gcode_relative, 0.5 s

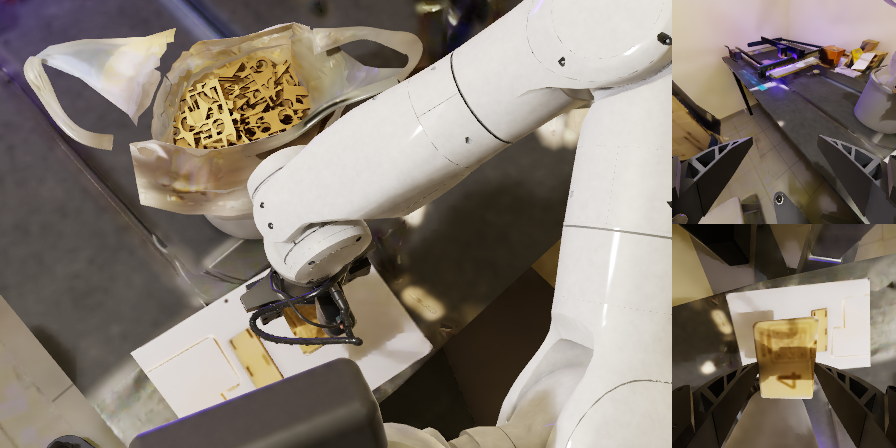R 279 -96 126, 0 1 -100, -13 99 1, 66. L 361 315 213, 80 -19 -57, -24 -97 -2, 90. Camera 0 -6 1106, 33 -14 -93, -35 -94 2

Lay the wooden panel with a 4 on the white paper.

T1 G91 G1 X-5.9 Y-0.7 Z-56.1 A0.2 B-0.1 C3.2 S52.9
